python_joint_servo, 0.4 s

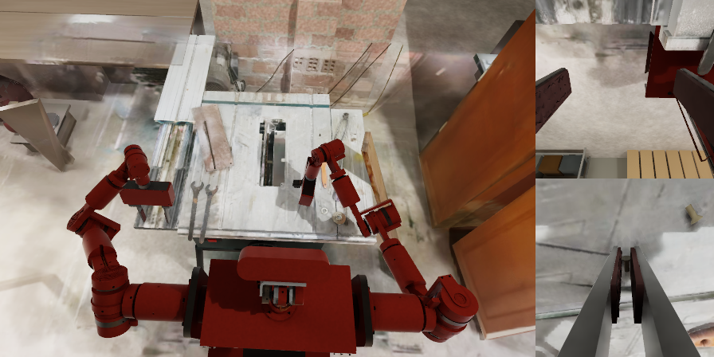R joints 162 -103 -116 -43 24 111 -49, 457 -105 13, 0 4 -100, 99 -17 0, 6. L joints -133 -53 129 -111 -77 127 -60, 311 434 87, -31 0 -95, -1 -100 0, 80. Camera -89 27 1156, 48 1 -88, 4 -100 1
right.servo_j([2.822, -1.805, -2.026, -0.758, 0.423, 1.945, -0.863])
right.gripper.move(0.006)
left.servo_j([-2.319, -0.930, 2.260, -1.944, -1.338, 2.210, -1.042])
left.gripper.move(0.080)

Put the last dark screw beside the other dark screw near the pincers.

right.servo_j([2.836, -1.754, -1.962, -0.853, 0.412, 1.945, -0.737])
right.gripper.move(0.000)
left.gripper.move(0.079)
